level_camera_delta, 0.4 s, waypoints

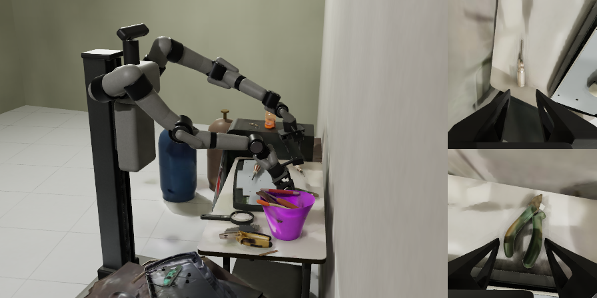R 263 814 1763, 60 80 3, 3 1 -100, 82. L 299 731 1998, 21 98 3, -96 21 -17, 46. Camera 833, 0 34 94, 100 0 0

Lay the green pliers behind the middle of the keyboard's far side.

R493453500500500499501 L500500500500500500501
